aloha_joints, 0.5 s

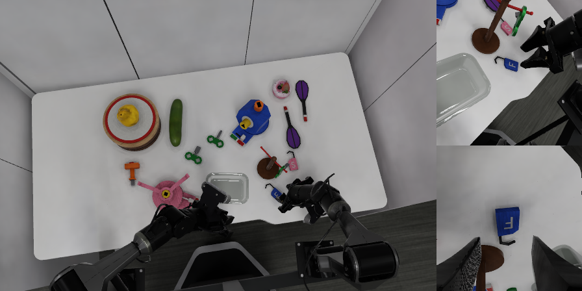R joints 3 82 -24 37 30 112, 207 -235 57, 19 31 -93, -61 78 14, 45. L joints -59 83 -56 -28 34 5, 149 -34 192, 4 -62 -79, -71 -57 41, 18. Camera 65 2 1257, 27 -3 -96, -13 -99 0
[-1.023, 1.453, -0.972, -0.481, 0.596, 0.096, 0.18, 0.049, 1.435, -0.419, 0.653, 0.516, 1.962, 0.45]

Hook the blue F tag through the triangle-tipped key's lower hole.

[-1.023, 1.453, -0.972, -0.484, 0.603, 0.098, 0.18, 0.106, 1.592, -0.394, 0.938, 0.370, 1.698, 0.44]
